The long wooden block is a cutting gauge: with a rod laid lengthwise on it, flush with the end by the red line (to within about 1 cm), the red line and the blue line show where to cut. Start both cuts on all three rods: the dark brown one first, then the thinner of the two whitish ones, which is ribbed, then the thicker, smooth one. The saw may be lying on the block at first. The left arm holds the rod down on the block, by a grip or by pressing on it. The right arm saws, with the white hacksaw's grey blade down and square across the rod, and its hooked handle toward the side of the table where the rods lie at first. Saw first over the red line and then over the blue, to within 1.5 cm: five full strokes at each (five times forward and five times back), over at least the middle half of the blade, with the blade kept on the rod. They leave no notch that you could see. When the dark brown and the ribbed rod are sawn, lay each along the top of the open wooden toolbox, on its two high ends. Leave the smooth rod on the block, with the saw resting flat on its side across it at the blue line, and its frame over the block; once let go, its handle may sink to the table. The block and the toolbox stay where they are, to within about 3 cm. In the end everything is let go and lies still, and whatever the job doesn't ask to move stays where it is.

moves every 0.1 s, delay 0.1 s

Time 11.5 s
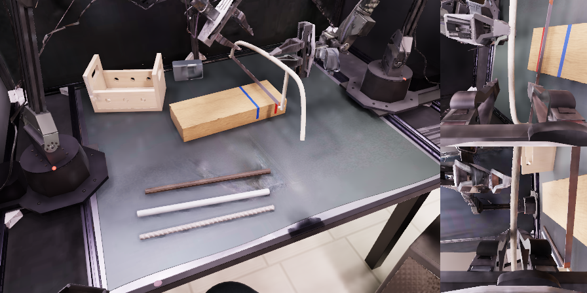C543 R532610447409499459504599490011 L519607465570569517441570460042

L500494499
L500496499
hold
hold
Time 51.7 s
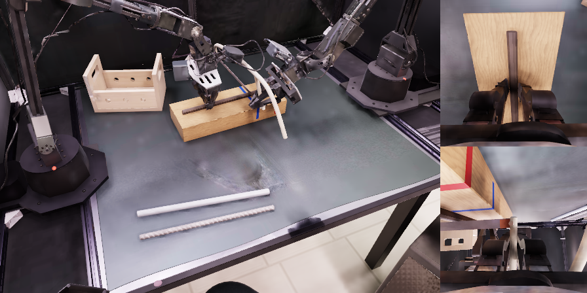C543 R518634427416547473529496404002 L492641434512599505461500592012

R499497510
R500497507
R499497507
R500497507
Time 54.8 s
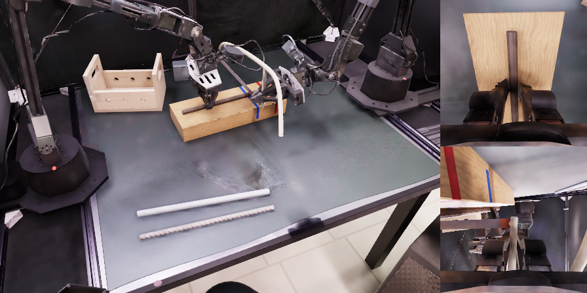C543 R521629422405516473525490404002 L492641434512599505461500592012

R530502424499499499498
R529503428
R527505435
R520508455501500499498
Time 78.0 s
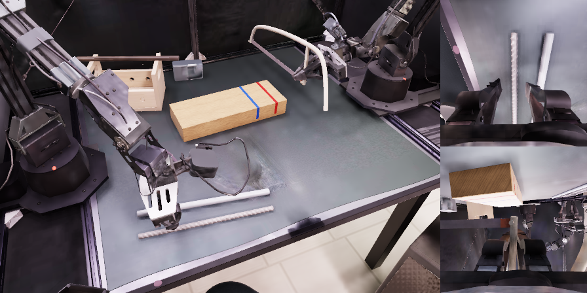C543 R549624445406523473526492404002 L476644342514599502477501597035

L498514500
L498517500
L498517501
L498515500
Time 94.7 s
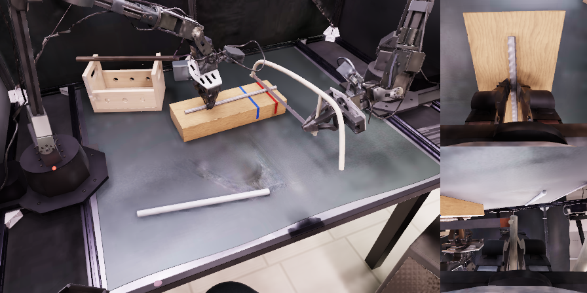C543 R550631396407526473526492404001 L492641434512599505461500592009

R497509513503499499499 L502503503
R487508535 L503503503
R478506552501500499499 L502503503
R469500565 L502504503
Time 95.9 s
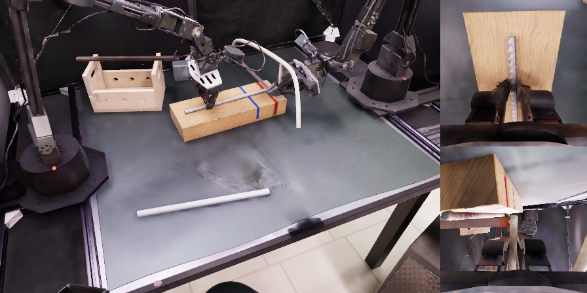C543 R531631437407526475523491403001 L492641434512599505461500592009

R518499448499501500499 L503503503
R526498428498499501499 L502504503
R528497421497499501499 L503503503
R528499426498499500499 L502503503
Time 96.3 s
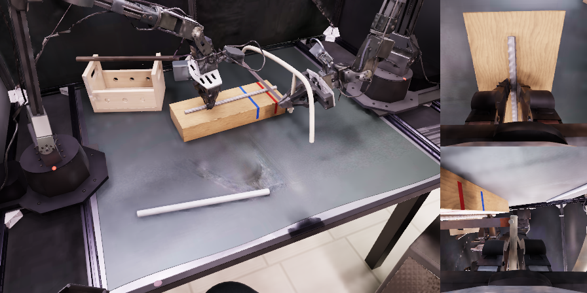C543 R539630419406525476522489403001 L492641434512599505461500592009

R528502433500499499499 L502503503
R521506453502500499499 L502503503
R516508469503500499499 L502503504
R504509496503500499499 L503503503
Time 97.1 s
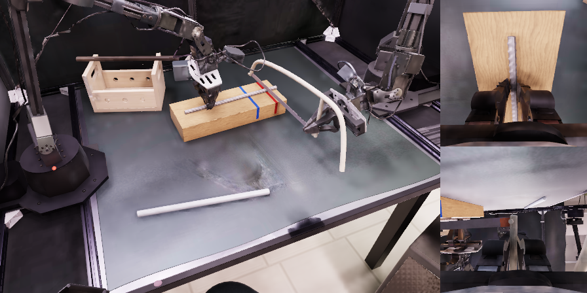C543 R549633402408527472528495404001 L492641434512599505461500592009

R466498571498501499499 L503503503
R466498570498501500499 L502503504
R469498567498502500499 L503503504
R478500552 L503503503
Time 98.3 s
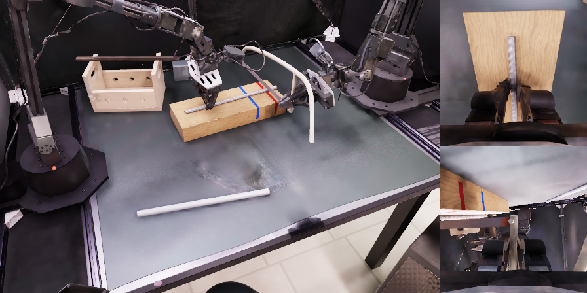C543 R539630419406525476522489403001 L492641434512599505461500592009

R528502432 L502503503
R521506454501500499499 L502504503
R515508469502500499499 L502503503
R504509496503500499499 L503503503
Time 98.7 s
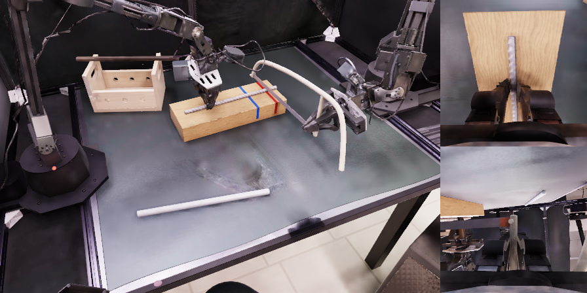C543 R549631397407526473525491404001 L492641434512599505461500592009

R496509514503500499499 L502503503
R487507534502499499499 L502504503
R479505551502499499499 L503503503
R469501565500501500499 L502503503
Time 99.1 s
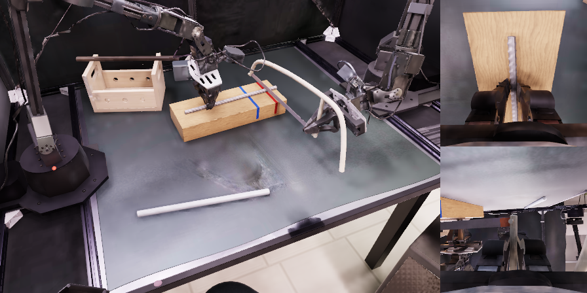C543 R547633404408527471528495404001 L492641434512599505461500592009

R466498571498501500499 L502503503
R467497569498501500499 L502503503
R468497567498502500499 L503503504
R478500551499502499499 L503503504
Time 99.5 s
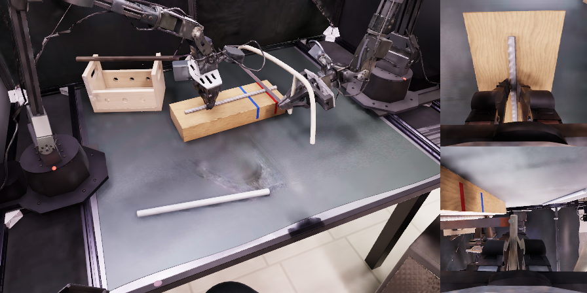C543 R535631428407525472526492404001 L492641434512599505461500592009

R486501538499502499499 L502503503
R493501519 L503503503
R497501509 L502503503
R498501503 L502503503
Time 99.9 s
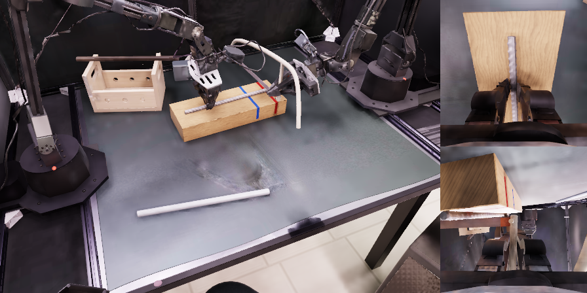C543 R531631437407526474525491404001 L492641434512599505461500592009

R498501502 L503503503
R498501502 L502503503
R498501503 L503503503
R498500502 L503503503
R499501502 L502504503
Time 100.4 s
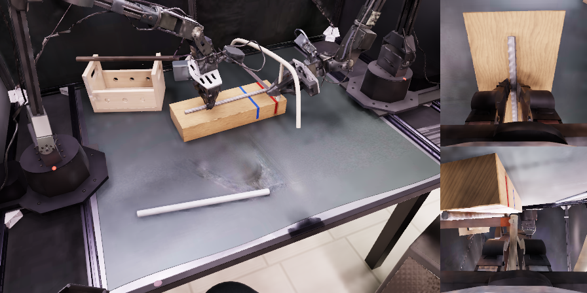C543 R531631437407526473525491404001 L492641434512599505461500592009

R499501502 L502503503
R499501502 L503503503
R499501502 L502503503
L503503503
L503503503
L502503503
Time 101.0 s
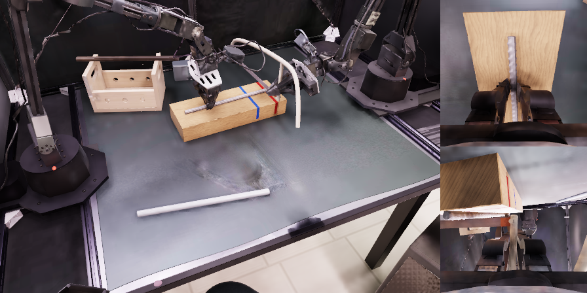C543 R531631438407525474525491404001 L492641434512599505461500592009

L502503503
R498497499 L502503503
R497493499501500499499 L502503504
R487490494501500497499 L502503503
R477487489502500495499 L502503503
R470488484502499497499 L502503503
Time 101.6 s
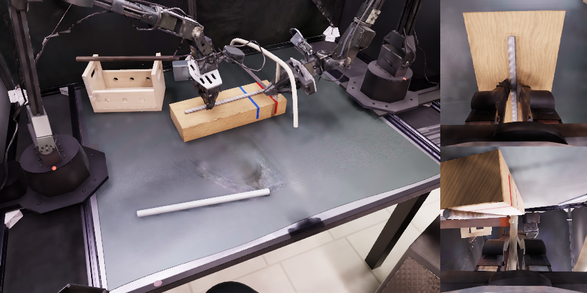C543 R527632438408532476522490403001 L492641434512599505461500592009

R468489480502498499499 L503503503
R473495481502497501499 L502503503
R479502484501497501499 L502503503
R488503487501497502499 L502503503
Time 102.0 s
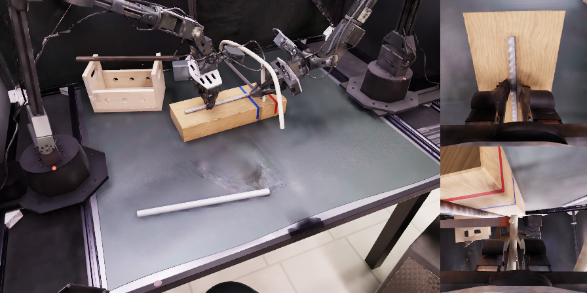C543 R519631434409535477521491403001 L492641434512599505461500592009

R493500490501498503499 L502503503
R497499492 L502503503
R500499492 L503503504
R504499485499499500499 L503503503
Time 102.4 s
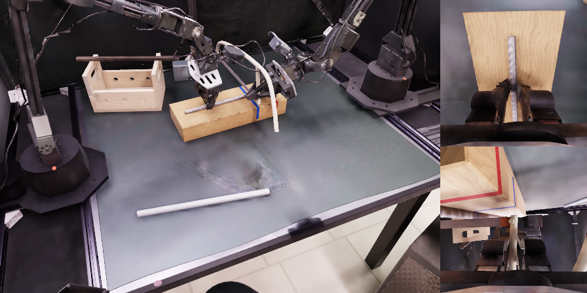C543 R516632433409533477521492403001 L492641434512599505461500592009

R507500478 L503503503
R515499457498499500499 L503503503
R522497438 L502503503
R530495419498496500499 L502503503
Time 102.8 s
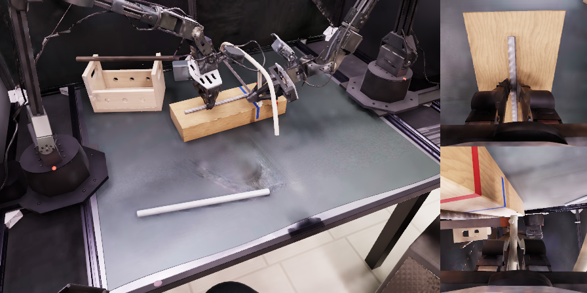C543 R518632428408533480518491402001 L492641434512599505461500592009

R534493411498496501499 L502503503
R534495416498497500499 L503503504
R533497424499497500499 L503503504
R526500446500498500499 L503503503
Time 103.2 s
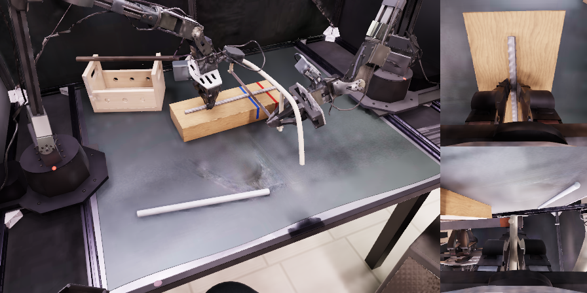C543 R529632401409533477521492403001 L492641434512599505461500592009

R521503463500498500499 L502503503
R510504490501498499499 L502503503
R503504507501497499499 L502504503
R493503529501497499499 L502503503
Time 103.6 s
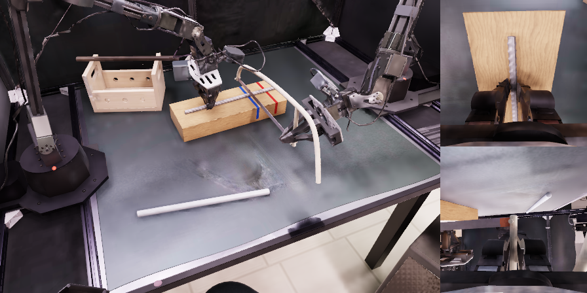C543 R535634391409534476524495403001 L492641434512599505461500592009

R484500547 L502503503
R473494564 L502503503
R468492572497501501499 L502503503
R469491569497501501499 L503503504
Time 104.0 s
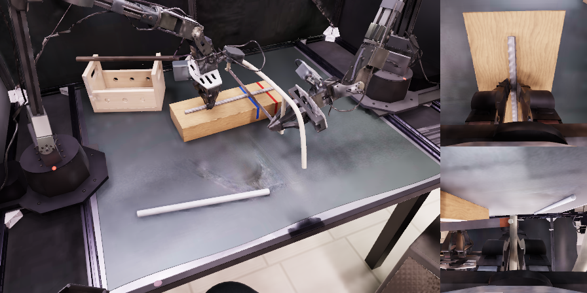C543 R525633409410534474527496404001 L492641434512599505461500592009

R473493566 L502503504
R483495549498500500499 L502503503
R490496534498500500499 L502503503
R500498508498500500499 L503503503
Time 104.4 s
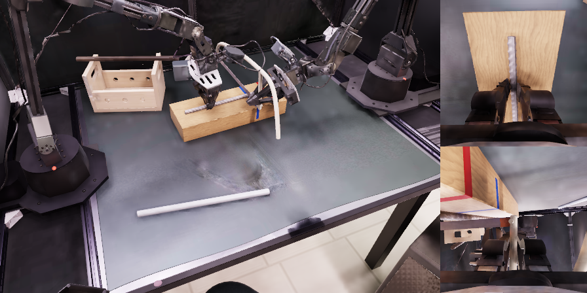C543 R517632429409533476523492403001 L492641434512599505461500592009

R508499489499501499499 L502503503
R517497464498501500499 L502503503
R524496443 L503503503
R532495422498497500499 L503503503
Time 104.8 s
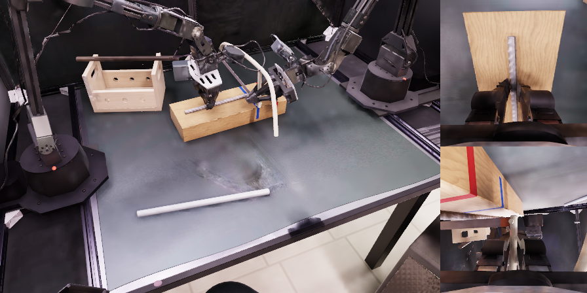C543 R518632427408533480518490402001 L492641434512599505461500592009

R534494413498496500499 L502503504
R534495418498497501499 L502503503
R532497426499497501499 L502503503
R526500447500497500499 L503503503
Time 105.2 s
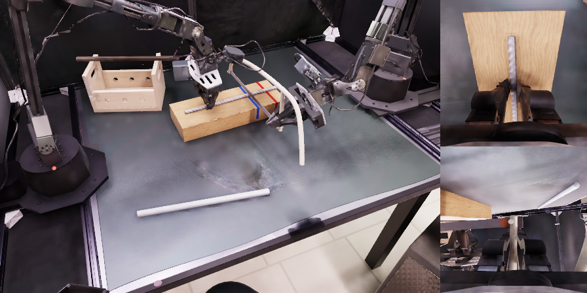C543 R529632400409533477521491403001 L492641434512599505461500592009

R520502463501498499499 L502503503
R509503489501498500499 L502503503
R502503507501498500499 L502503503
R492501529501497500499 L503503503
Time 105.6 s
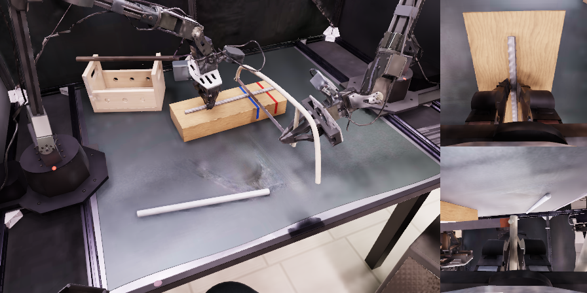C543 R535634391409534475524495403001 L492641434512599505461500592009

R483500548 L503503504
R473494564 L502504503
R469491571498500501499 L503503503
R471491569497500501499 L502503503
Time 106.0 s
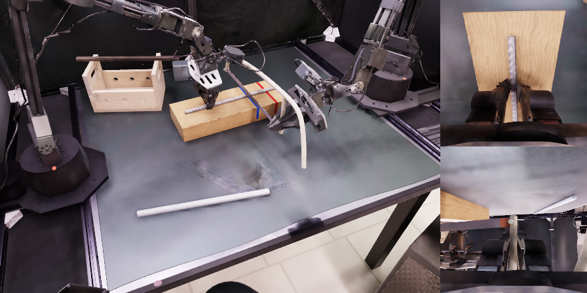C543 R527634407410534474526496404002 L492641434512599505461500592009

R473492565 L502503503
R482495548498500500499 L502503503
R490496533499501500499 L502503504
R497496515 L502503503
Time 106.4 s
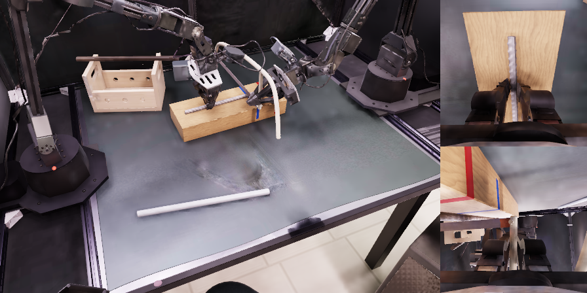C543 R517633429409533476523492403001 L492641434512599505461500592009

R501497502 L503503504
R502497499 L503502504
R502497499 L502503503
R502497499 L502503504
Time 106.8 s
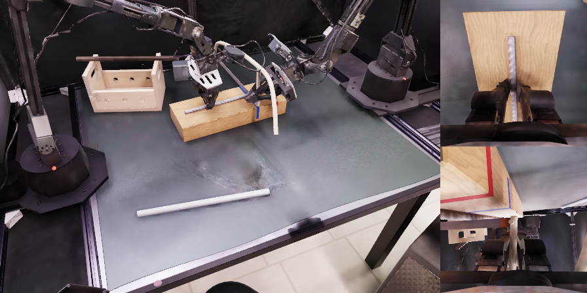C543 R516633431409533476523492403001 L492641434512599505461500592009

R502496499 L502503503
R502497499 L502503503
R501497499 L503503503
R501497498 L502503504
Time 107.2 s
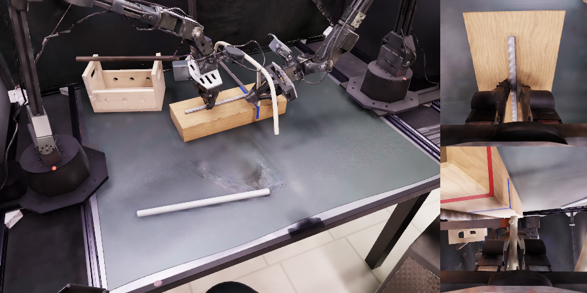C543 R516633432409534475523492403001 L492641434512599505461500592009

R501498498 L502503503
R499497499 L502503503
R499497499 L502503504
R500498499 L502503504
R499498499 L503503504
L503503503
R499498499 L502503503
L502503503
R503501492500500497499 L502503503
R506503485501501494499 L502503503
R513501463500501496499 L502503503
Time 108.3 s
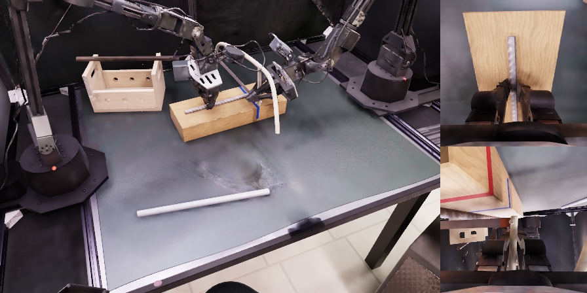C543 R517633431410536477522492403001 L492641434512599505461500592009

R518498445 L503503504
R525496427497499500499 L503503503
R529496419497499500499 L502503503
R529499424499499500499 L502503503
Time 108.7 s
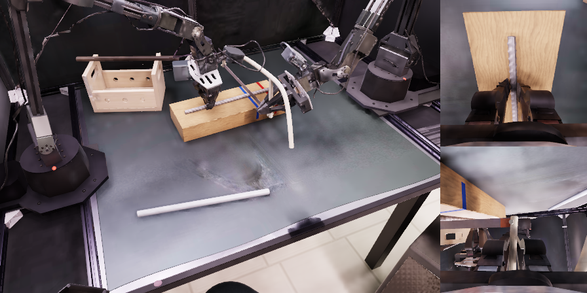C543 R526631409410536476522490403001 L492641434512599505461500592009

R528504431 L502503503
R522509452502499499499 L502503503
R517512468503499498499 L502503503
R506513494504499498499 L503503504
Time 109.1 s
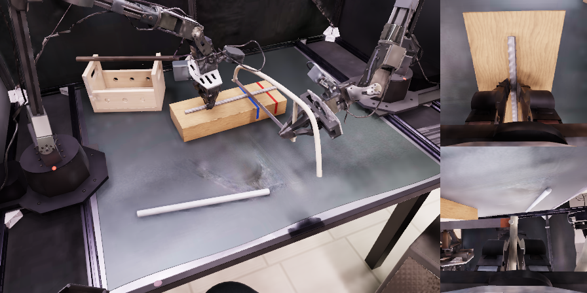C543 R535631390411537475524493403001 L492641434512599505461500592009

R498513512504499498499 L503503503
R489512534503498498499 L502503503
R481509551503498498499 L502503503
R472503566 L502503503
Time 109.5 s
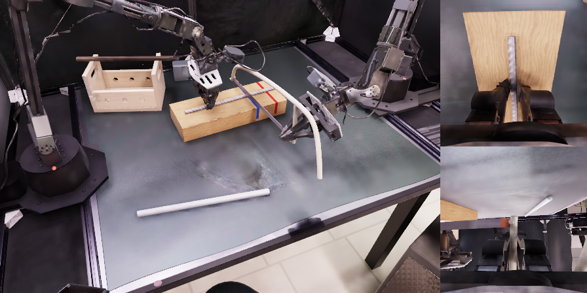C543 R533634395412538473527496404001 L492641434512599505461500592009

R468500572500500500499 L502503503
R469499570 L503503503
R472499565500500500499 L503503504
R481500548500501499499 L502503503
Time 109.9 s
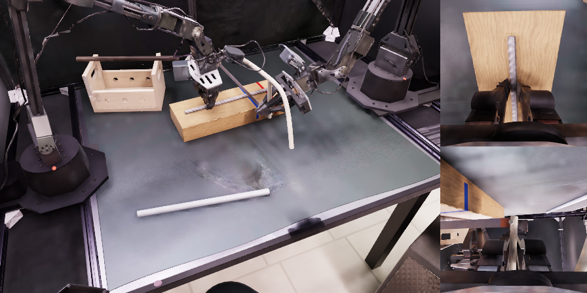C543 R520632423411537474525494403001 L492641434512599505461500592009

R488502535499501499499 L502503503
R499502507499500499499 L502503503
R505503490498501499499 L502503503
R514500465 L502503503
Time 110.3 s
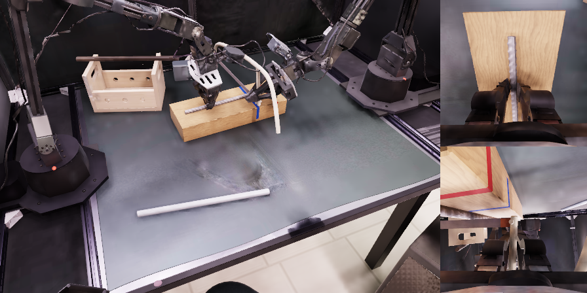C543 R517633431410538476522492403001 L492641434512599505461500592009

R520498446498500500499 L502503503
R527498429 L502503503
R530497420 L502503504
R529499424 L503503503
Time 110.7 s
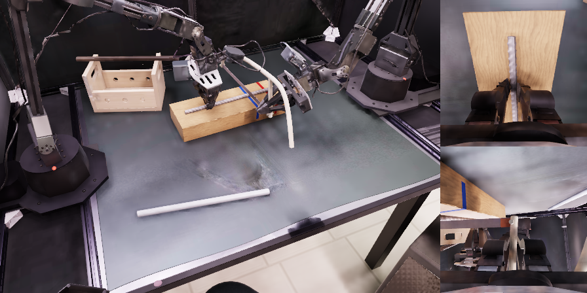C543 R524631413410537476522491403001 L492641434512599505461500592009

R529503431500499500499 L502503503
R523509452502499499499 L502503503
R517512468503499498499 L502503503
R506514494504499498499 L503503503
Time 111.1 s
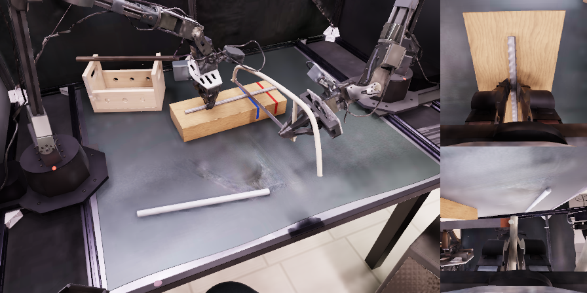C543 R535631391411537474525492403001 L492641434512599505461500592009

R498513512504499498499 L503503503
R488511533503498499499 L502504503
R481509551503498499499 L502503503
R472503566 L502503503
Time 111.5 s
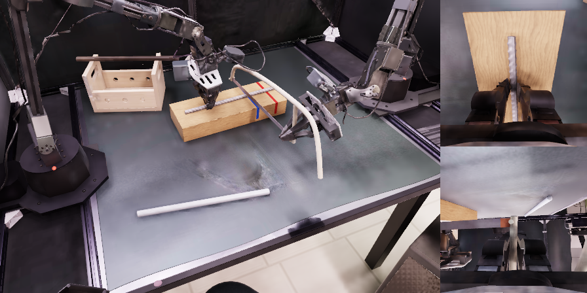C543 R532634397412538473528496404001 L492641434512599505461500592009

R468500572500500499499 L502503503
R469500570499501500499 L503503503
R472499565 L503503503
R481501548500500499499 L502503503
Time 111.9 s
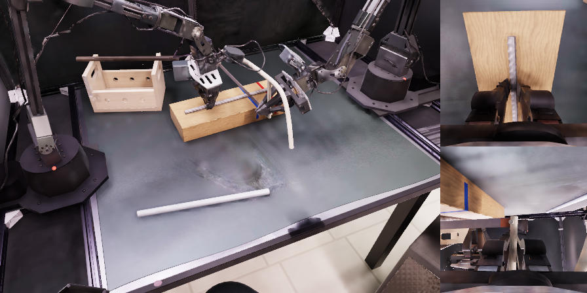C543 R520632423411537474525494403001 L492641434512599505461500592009

R488501535500501498499 L502503503
R499501507499501499499 L502503503
R506502490498501499499 L502503503
R513499465498501500499 L502503503
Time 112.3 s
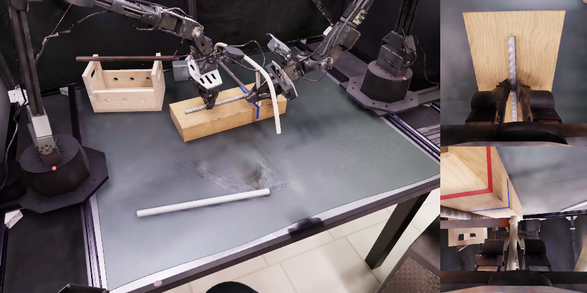C543 R517633431410538476522492403001 L492641434512599505461500592009

R520498447498500500499 L503503503
R528498428 L503503503
R530497420497499500499 L502503503
R529499424499499500499 L502503503
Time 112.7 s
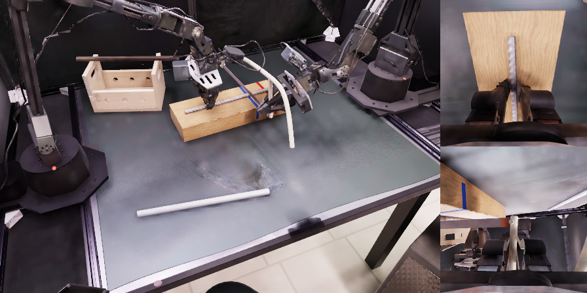C543 R526631409410536476523490403001 L492641434512599505461500592009

R528504432 L502503503
R522509452502499498499 L502503503
R517512468503499498499 L502503503
R506513493503499498499 L502503504
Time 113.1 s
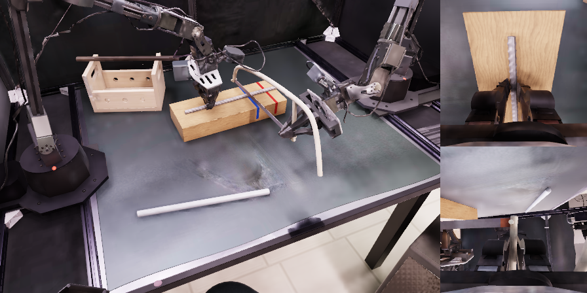C543 R535631391411537474525492403001 L492641434512599505461500592009

R499513511504499499499 L502503503
R489512533504498499499 L502503503
R481511551503498498499 L502503503
R471504566 L503503503
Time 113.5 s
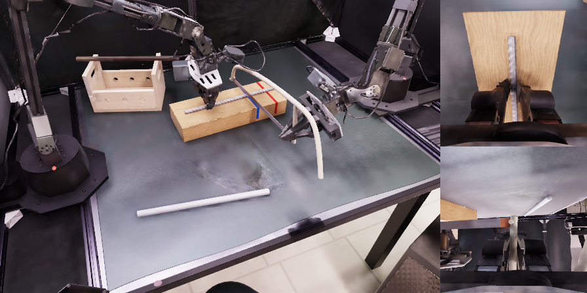C543 R532634397412538473528496404001 L492641434512599505461500592009

R468500572500500499499 L502503503
R469499571500501500499 L502503503
R473500565500500500499 L502503503
R481501548500500499499 L502503503
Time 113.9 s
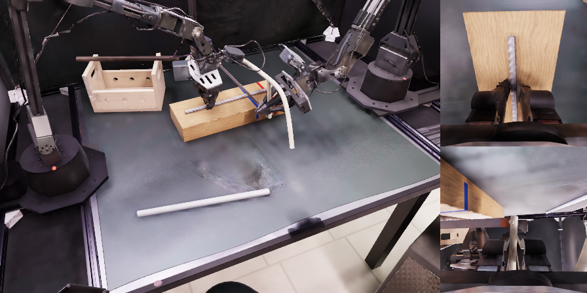C543 R520632422411537474526494404001 L492641434512599505461500592009

R488502535500501499499 L502503503
R495501514 L503503503
R498500504 L502503503
L503503503
